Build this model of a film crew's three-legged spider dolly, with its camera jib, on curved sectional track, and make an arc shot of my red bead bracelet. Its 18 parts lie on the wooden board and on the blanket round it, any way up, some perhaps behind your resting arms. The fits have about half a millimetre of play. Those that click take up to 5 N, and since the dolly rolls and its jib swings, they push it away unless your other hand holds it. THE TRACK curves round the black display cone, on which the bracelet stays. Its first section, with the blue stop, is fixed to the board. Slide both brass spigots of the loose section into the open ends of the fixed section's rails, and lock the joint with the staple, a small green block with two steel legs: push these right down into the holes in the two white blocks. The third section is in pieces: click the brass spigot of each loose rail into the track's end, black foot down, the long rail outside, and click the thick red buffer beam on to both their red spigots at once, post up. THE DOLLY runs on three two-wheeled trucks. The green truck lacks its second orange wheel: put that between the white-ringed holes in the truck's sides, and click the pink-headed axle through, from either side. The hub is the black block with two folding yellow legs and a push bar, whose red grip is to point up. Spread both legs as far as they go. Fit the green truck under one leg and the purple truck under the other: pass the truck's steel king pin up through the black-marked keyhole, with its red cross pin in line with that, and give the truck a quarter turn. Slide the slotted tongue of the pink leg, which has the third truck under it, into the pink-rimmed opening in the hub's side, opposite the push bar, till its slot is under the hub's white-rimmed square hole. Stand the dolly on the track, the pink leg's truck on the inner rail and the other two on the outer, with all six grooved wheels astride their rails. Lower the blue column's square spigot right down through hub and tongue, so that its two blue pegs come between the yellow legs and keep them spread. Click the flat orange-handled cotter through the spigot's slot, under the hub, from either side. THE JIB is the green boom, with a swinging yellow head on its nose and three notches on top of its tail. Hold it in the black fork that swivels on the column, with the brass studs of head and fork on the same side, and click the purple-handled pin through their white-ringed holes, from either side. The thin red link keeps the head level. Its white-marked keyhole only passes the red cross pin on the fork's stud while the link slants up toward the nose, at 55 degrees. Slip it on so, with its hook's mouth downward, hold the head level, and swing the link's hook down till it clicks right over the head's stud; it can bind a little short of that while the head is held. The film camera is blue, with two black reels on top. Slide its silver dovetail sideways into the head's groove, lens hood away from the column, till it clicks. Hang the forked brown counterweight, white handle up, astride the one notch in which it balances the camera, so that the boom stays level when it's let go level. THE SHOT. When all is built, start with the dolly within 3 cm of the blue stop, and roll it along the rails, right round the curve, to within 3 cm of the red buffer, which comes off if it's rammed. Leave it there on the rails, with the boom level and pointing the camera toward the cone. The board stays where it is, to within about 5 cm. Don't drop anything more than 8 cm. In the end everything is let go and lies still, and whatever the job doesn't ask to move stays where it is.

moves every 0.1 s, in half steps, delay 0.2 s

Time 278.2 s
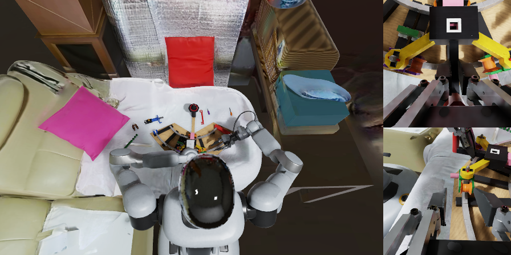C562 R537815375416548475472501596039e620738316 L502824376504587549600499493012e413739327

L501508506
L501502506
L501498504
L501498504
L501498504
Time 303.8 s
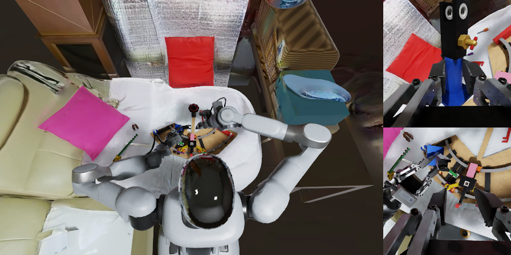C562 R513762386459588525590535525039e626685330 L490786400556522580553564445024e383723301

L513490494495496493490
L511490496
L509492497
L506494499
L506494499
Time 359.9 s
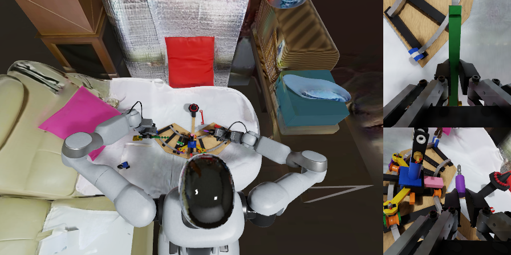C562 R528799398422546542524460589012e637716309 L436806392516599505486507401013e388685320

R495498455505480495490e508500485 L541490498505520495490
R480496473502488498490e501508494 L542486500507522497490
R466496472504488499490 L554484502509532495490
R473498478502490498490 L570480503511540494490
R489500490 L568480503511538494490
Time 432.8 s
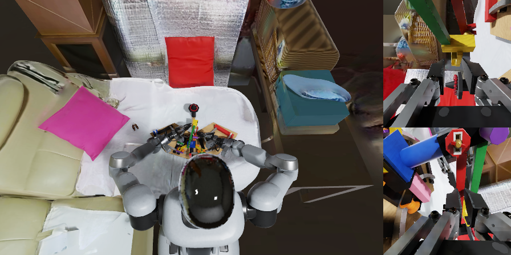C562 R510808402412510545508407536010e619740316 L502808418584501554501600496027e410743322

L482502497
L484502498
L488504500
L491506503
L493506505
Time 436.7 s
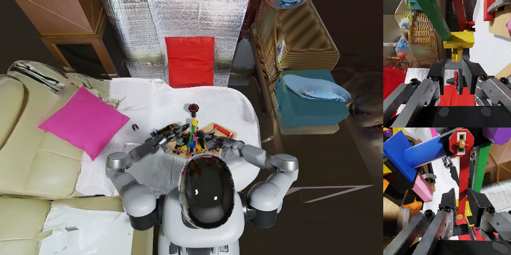C562 R510809401412511545507407536021e619739316 L499808417584502555500600496027e408741321

R499490504
R499490504
R512488498
R524488492
R524488492
R517486495
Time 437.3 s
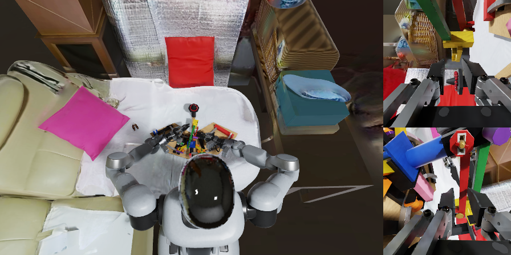C562 R513810400412512545506407536021e620739315 L499808417584502555500600496027e408741321

R513484496
R514486498
R513488496
R510486498
R510486498
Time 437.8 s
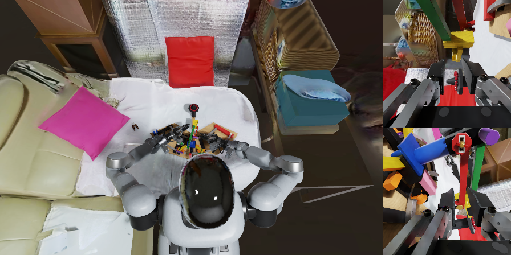C562 R517809398412512545506407537021e624737313 L499808417584502555500600496027e408741321

R510486500
R506488501
R499488504e501492508
R497486504e501492508
R499486508
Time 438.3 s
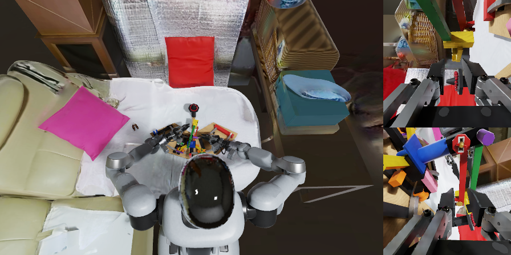C562 R519809396412512545506407537021e625736312 L499808417584502555500600496027e408741321

R499486508
R499486508
R498486510
R500486510
R501486508
R501486508
R499486508
R499486508
R499486508
R500488510
R500488510
R499490506
R499490506
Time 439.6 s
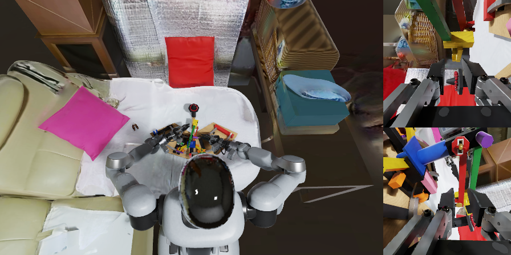C562 R519809396411511545507407537021e625735313 L499808417584502555500600496027e407741320

R499490506
R499492506
R499492506
R499490506
R499490506
R499492506
R501492506
R501492506
R499492506 L483500491484498496517
R499492506 L468498483469496489517
R501492506 L461494480464494484512
R501492506 L469490477464496484500
R499492506 L471490475466496485500
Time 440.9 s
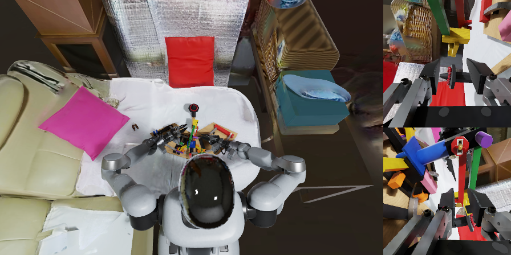C562 R519808396411511545507407537021e625735313 L493809415582508556506597478043e402738318

R499492506 L467490479466496485500
R501492506 L469492477466496485500
R501492506 L467492479466496485500
R499492506 L467492477466496485500
R499492506 L467494477466496485500
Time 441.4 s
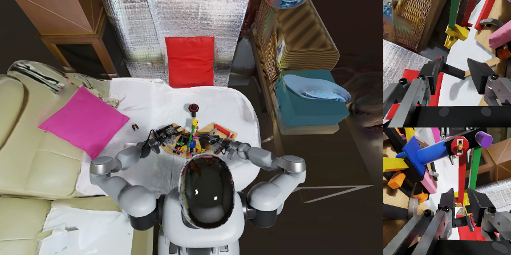C562 R519808396411511545507407537021e625735313 L484808409581515556520584449043e393732311

R501492506 L467496477466494485500
R501492506 L467496477466494487500
R499492506 L469498477466492487500e475484466
R499492506 L469498479468488485500e476490462
R501492506 L469500477468486485500
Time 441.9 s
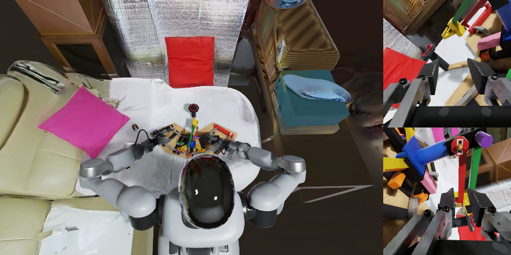C562 R519808396411511545507407537021e625735313 L474807403580523555533560427043e386725306

R501492506 L469504475466488487500
R499492506 L469502477466488487500
R499492506 L469500481468486485500
R501492506 L469500479468486485500e483492463
R501492506 L469502477468488487500e484492461
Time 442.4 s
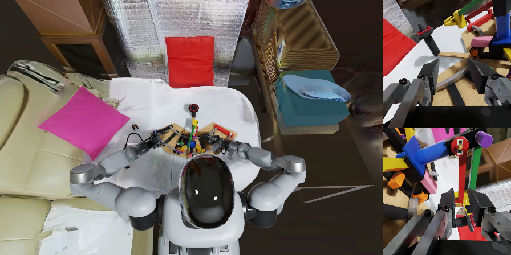C562 R519808396411511545507407537021e625735313 L464809397576531557551527418043e380720297

R499492506 L467500479468486487500
R499492506 L469502481468486487500
R501492506 L469502479468486485500
R501492506 L466500483468486485500
R499492506 L464500482468488487500
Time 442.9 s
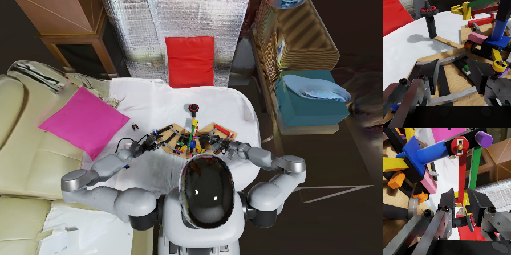C562 R519808396411511545507407537021e625735313 L456810392573539556561497421043e377717290

R499492506 L466498483468488487500
R501492506 L466498485470486487500
R501492506 L466500483470486487500
R499492506 L466502483468484487500
R499492506 L466500485470484487500
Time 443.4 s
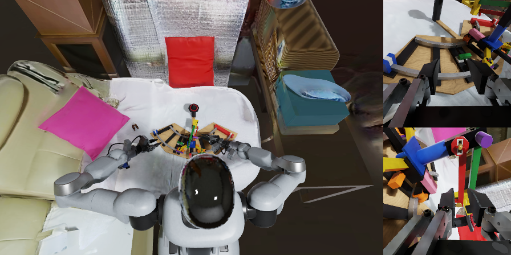C562 R519808396411511545507407537021e625735313 L447811386572546552568467435043e374712286

R501492506 L468500485472482488500
R501492506 L466502487472478488500
R499492506 L466504485474476488500
R499492506 L468506483473476490500e494492473
R501492506 L469508479471476489500
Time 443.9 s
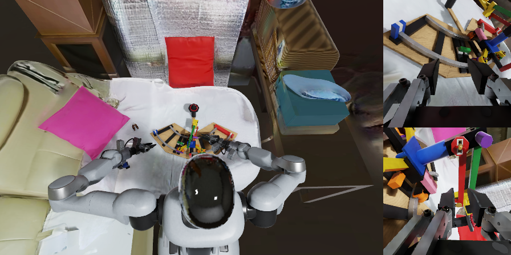C562 R519808396411511545507407537021e625735313 L437812381568553551573442463043e373708280

R501492506 L470504483474476488500
R499492506 L469508481474476488500
R499492506 L469508481472476488500
R501492506 L467508481471476489500
R501492506 L466506483473476490500
